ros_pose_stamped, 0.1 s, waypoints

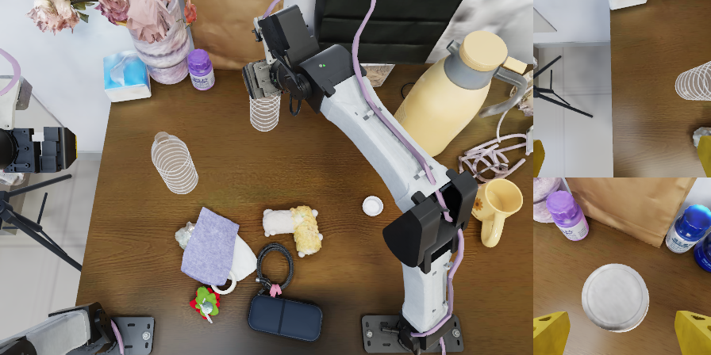R 475 -26 224, 61 23 -76, 37 -93 1, 68. L 274 350 303, 48 -1 -88, -1 -100 0, 94. Camera 1 1 852, 37 -2 -93, -1 -100 2
right_pose: {position: {x: 0.4751, y: -0.0260, z: 0.2236}, orientation: {x: -0.921, y: -0.177, z: -0.343, w: 0.058}}
right_gripper: {position: 0.0675}
left_pose: {position: {x: 0.2745, y: 0.3499, z: 0.3031}, orientation: {x: 0.969, y: -0.006, z: 0.248, w: 0.002}}
left_gripper: {position: 0.0944}

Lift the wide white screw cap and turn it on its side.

right_pose: {position: {x: 0.3783, y: -0.0902, z: 0.1914}, orientation: {x: -0.955, y: -0.180, z: -0.231, w: 0.041}}
right_gripper: {position: 0.0627}
left_pose: {position: {x: 0.2744, y: 0.3499, z: 0.3031}, orientation: {x: 0.969, y: -0.006, z: 0.248, w: 0.002}}
